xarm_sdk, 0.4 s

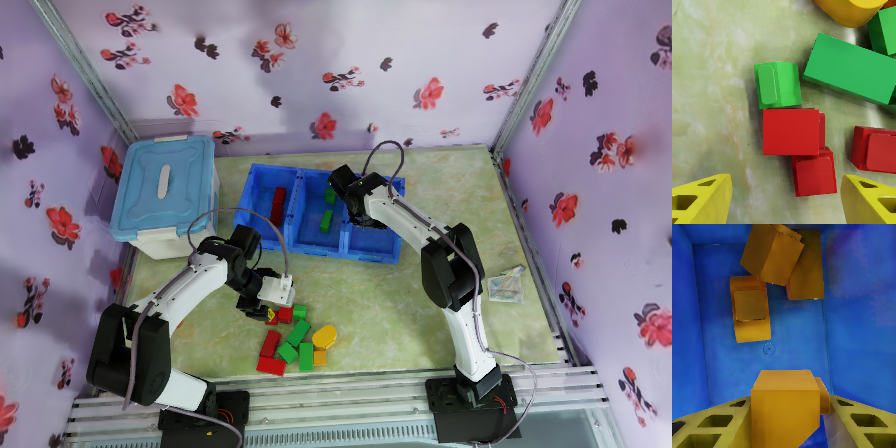R 433 -124 104, 36 -28 -89, -28 -94 18, 32. L 224 146 76, -9 -39 -92, -96 26 -2, 54. Camera -105 -3 953, 53 -2 -85, -6 -100 -2
right.set_servo_cartesian([432.6, -123.9, 104.1, 168.6, -24.5, -11.7])
right.set_gripper_position(293)
left.set_servo_cartesian([224.4, 145.9, 75.6, -178.9, -23.7, -105.7])
left.set_gripper_position(498)

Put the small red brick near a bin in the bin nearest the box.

right.set_servo_cartesian([431.7, -128.8, 105.4, 167.4, -24.2, -11.5])
right.set_gripper_position(0)
left.set_servo_cartesian([220.6, 147.6, 75.5, -180.1, -23.7, -105.2])
left.set_gripper_position(505)
